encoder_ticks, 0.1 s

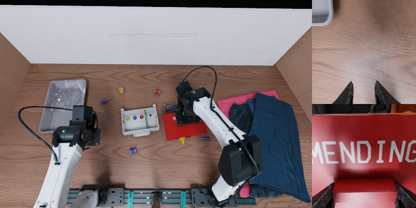R joints 21 107 86 -71 0 10, 318 -131 122, -2 0 -100, 18 -98 0, 56. L joints 1 68 56 -63 -13 2, 232 296 172, 24 23 -94, 6 -97 -23, 21. Camera 41 18 876, 45 -1 -89, 0 -100 1
2286,3264,3028,1242,2043,2165,56,2054,2825,2687,1327,1903,2071,21

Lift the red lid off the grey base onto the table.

2317,3167,2936,1268,2041,2225,42,2054,2825,2687,1327,1903,2071,21
